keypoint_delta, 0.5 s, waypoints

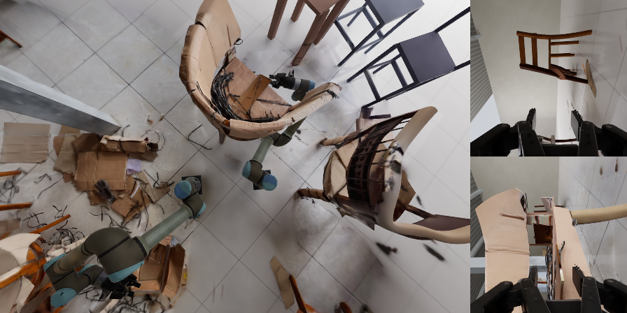R 287 885 645, -99 -1 16, -1 100 0, 51. L -545 859 -703, 94 0 -34, 0 100 2, 50. Camera 1323, 4 99 9, 100 -4 0

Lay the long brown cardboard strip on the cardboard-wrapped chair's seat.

R544497510500504500500495500 L501500500499496500499505500
